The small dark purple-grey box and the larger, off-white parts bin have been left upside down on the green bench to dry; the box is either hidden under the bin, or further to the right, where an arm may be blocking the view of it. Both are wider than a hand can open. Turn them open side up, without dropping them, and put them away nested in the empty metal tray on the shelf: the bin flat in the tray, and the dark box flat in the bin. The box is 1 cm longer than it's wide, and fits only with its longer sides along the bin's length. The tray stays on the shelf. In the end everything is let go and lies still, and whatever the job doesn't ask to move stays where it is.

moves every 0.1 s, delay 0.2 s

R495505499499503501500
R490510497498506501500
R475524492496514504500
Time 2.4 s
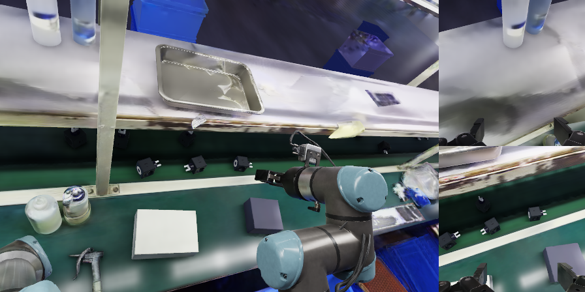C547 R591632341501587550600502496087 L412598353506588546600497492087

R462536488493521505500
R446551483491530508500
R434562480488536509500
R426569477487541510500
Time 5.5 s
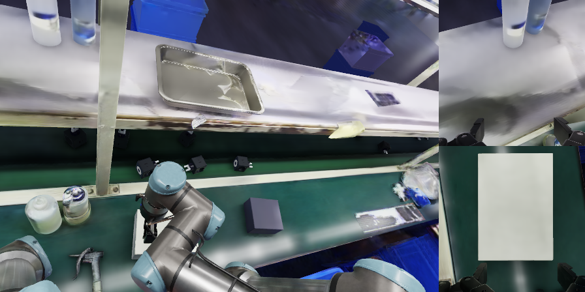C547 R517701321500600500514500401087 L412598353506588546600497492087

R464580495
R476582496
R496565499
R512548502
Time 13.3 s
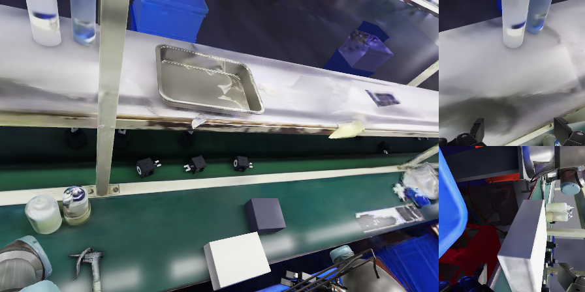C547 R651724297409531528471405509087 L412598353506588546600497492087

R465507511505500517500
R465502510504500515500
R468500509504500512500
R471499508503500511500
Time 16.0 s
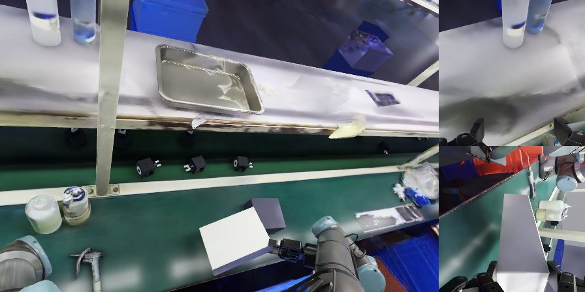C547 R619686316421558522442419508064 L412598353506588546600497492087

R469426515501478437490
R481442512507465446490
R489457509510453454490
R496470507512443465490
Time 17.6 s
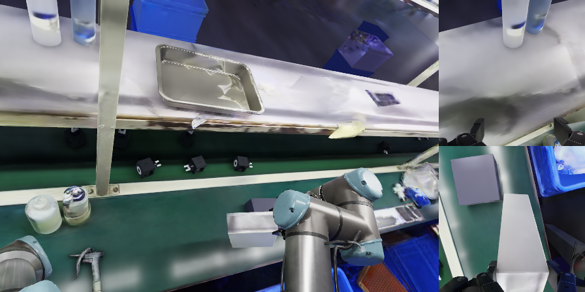C547 R608660322487599504513506401064 L412598353506588546600497492087

R502519496529437521490
R506537491535449533490
R509553487540459544490
R514573480542471552490
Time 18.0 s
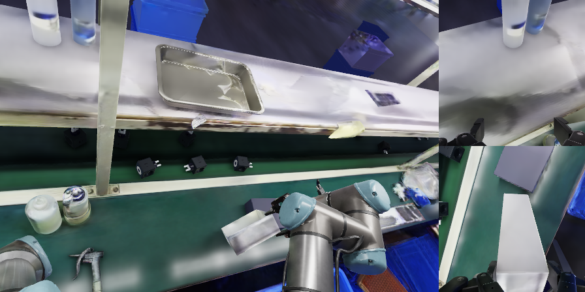C547 R608662321474596509562524425064 L412598353506588546600497492087

R519588475543480558490
R525599469542488560490
R530607464540494561490
R535611458539498560490
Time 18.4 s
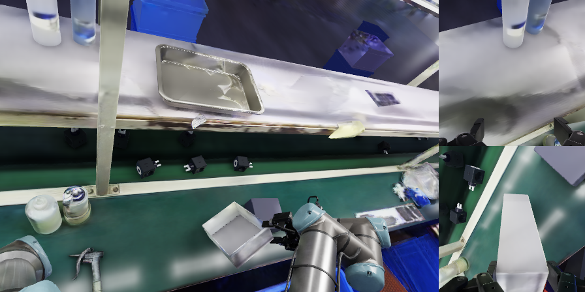C547 R610675318441578518566560454064 L412598353506588546600497492087

R539615452537501559490
R538612452534503554490
R537607453531504548490
R530594460525505539490
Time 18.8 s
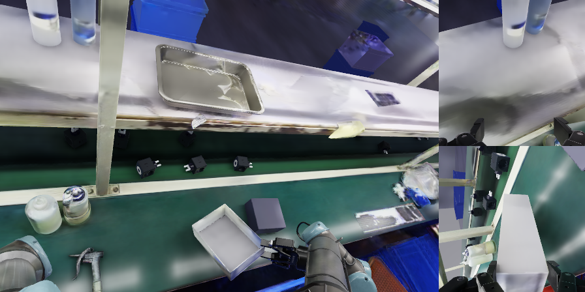C547 R616698310412539528534592478064 L412598353506588546600497492087

R523579468519505529490
R514561479513504518490
R507545487507503510490
R503529493504501505490
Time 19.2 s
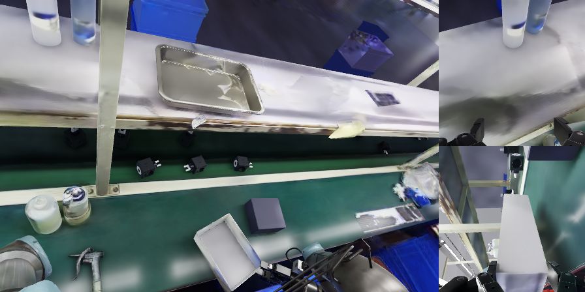C547 R623719301407505536504600497064 L412598353506588546600497492087

R501517496
R501509498
R501505499
R501502500
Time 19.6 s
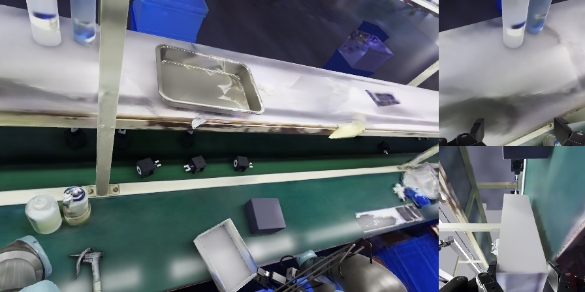C547 R624726299407500537500600500064 L412598353506588546600497492087

hold
hold
hold
hold
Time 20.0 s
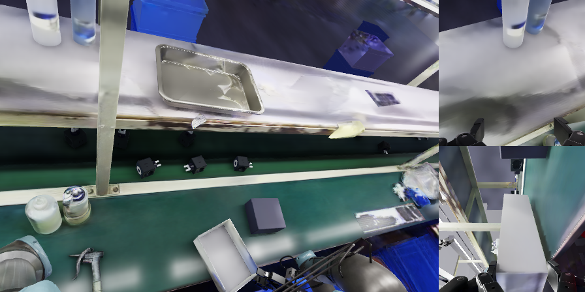C547 R624726299407500536500600500064 L412598353506588546600497492087

R500501499499500498523
R500502499499500497523
R500502499498500497523
R500501500499500498523
R506501498498500496523
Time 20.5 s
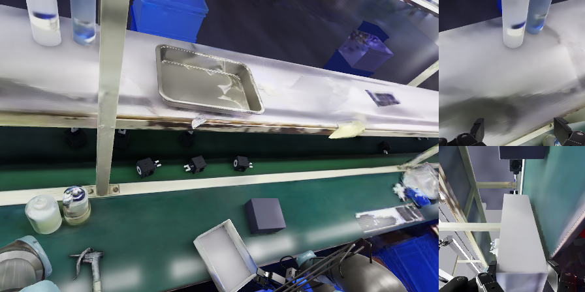C547 R624727299407501536501600500064 L412598353506588546600497492087

R512501496498500494508
R524501491496500490500
R536501486495500486500
R542497484494500482500
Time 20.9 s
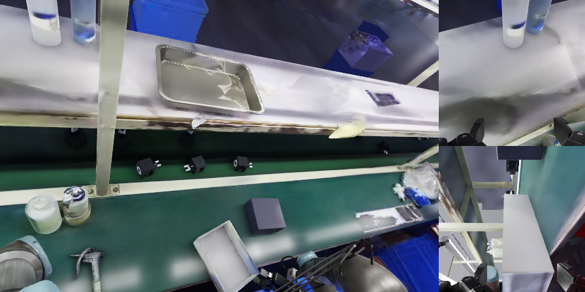C547 R625727299407505536504600498087 L412598353506588546600497492087

R545494483493500480500
R535477487491501474500
R525462492488501469500
R513448500484504464500
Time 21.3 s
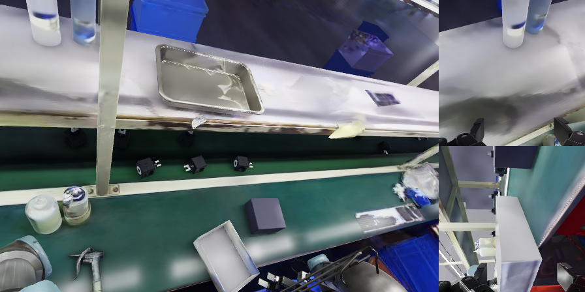C547 R634727295408519536517598493087 L412598353506588546600497492087

R504438507480507460500
R498440521473518461500
R495444534468528463500
R494455546465539467500
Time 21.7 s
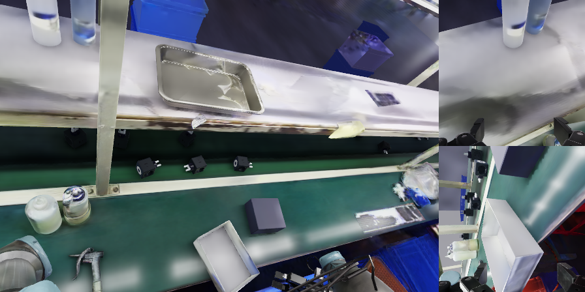C547 R639716294419548533544588480087 L412598353506588546600497492087

R493464553465546472500
R494474546472541479500
R494477552471546480500
R494478557469551479500
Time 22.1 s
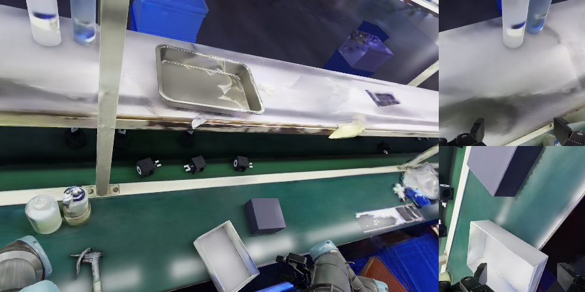C547 R638705304446578532555561443087 L412598353506588546600497492087

R494479562468556480500
R494479567466561480500
R496480572466567481500
R497480577467572482500
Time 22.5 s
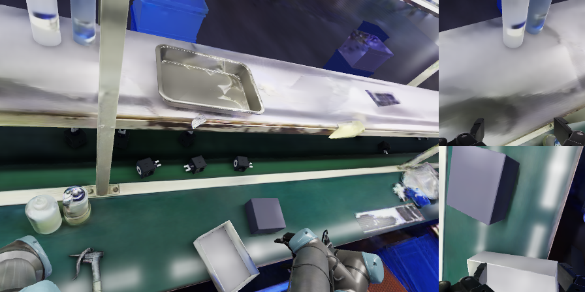C547 R637701315469591526537537415087 L412598353506588546600497492087

R500481583469577484500
R502483588471582485500
R505487591475586489500
R507491594480589492500
